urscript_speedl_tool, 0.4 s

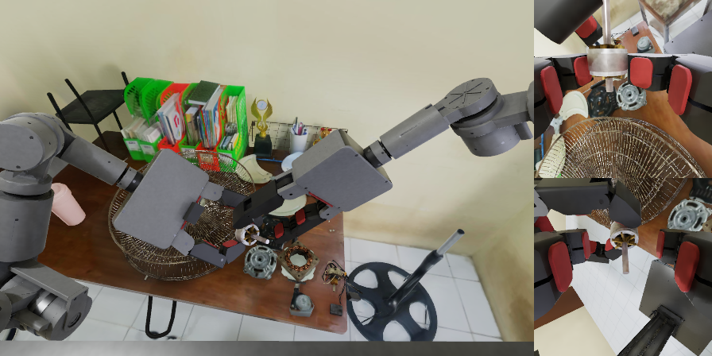R -17 497 349, -69 72 0, 71 69 14, 106. L -55 555 344, 69 73 -1, -47 43 -77, 22. Base. Camera 784, 0 70 72, 100 0 0

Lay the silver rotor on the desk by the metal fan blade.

speedl(in_tool([0.006, 0.004, 0.035, -0.01, 0.00, 0.00]), a=5) # right
rq_move(1) # right
speedl(in_tool([0.000, 0.000, 0.000, 0.00, 0.00, 0.00]), a=5) # left
rq_move(226) # left
set_base([0.000, 0.000, 0.000])
